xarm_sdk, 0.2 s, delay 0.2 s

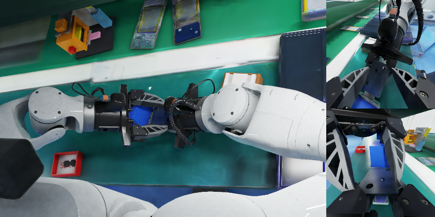R 295 100 50, 10 91 -41, 99 -10 1, 18. L 286 78 91, 22 -73 -65, -96 -29 0, 50. Camera 19 -339 817, 32 48 -82, 17 -88 -45
right.set_servo_cartesian([295.0, 100.4, 49.9, 178.8, -65.9, 85.2])
right.set_gripper_position(196)
left.set_servo_cartesian([285.6, 77.8, 91.3, 179.6, -49.2, -72.8])
left.set_gripper_position(544)

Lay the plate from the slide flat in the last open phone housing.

right.set_servo_cartesian([296.9, 101.8, 48.1, 178.8, -65.7, 84.8])
right.set_gripper_position(341)
left.set_servo_cartesian([291.4, 89.8, 83.0, 180.4, -47.1, -72.0])
left.set_gripper_position(112)
